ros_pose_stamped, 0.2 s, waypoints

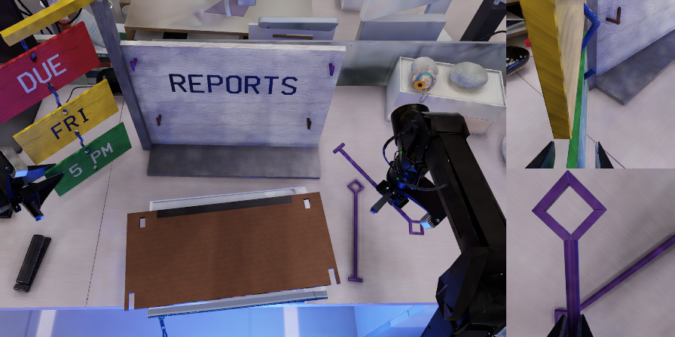R 350 -349 120, -3 -8 -100, -59 81 -5, 8. L 473 335 121, 60 -76 -26, -79 -62 0, 27. Camera 6 -6 899, 49 -7 -87, -10 -99 3
right_pose: {position: {x: 0.3496, y: -0.3487, z: 0.1198}, orientation: {x: 0.308, y: -0.950, z: 0.034, w: 0.027}}
right_gripper: {position: 0.0075}
left_pose: {position: {x: 0.4729, y: 0.3353, z: 0.1214}, orientation: {x: 0.716, y: -0.346, z: 0.546, w: 0.266}}
left_gripper: {position: 0.0266}

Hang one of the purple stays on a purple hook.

right_pose: {position: {x: 0.3698, y: -0.3219, z: 0.1676}, orientation: {x: 0.551, y: -0.829, z: 0.093, w: -0.017}}
right_gripper: {position: 0.0000}
left_pose: {position: {x: 0.4710, y: 0.3377, z: 0.1201}, orientation: {x: 0.718, y: -0.343, z: 0.546, w: 0.262}}
left_gripper: {position: 0.0298}
